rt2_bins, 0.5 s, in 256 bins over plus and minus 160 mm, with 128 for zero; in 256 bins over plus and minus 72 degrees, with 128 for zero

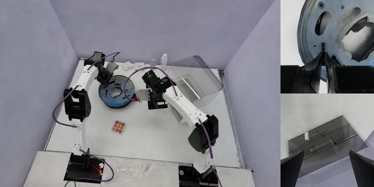R 364 -88 175, 33 0 -94, 93 17 32, 86. L 492 273 79, 30 -20 -93, -56 -83 0, 5. Camera -83 4 943, 52 4 -86, 8 -100 1

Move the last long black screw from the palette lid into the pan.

0 140 103 82 104 141 140 0 128 128 123 128 127 128 194
